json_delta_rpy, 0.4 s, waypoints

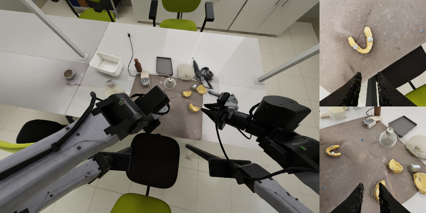R 268 -140 147, 49 68 -55, 81 -59 -1, 23. L 210 100 104, 8 -9 -99, -72 -70 0, 25. Camera 157 47 528, 28 3 -96, 5 -100 -2

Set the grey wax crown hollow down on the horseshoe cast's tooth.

{"done": true}
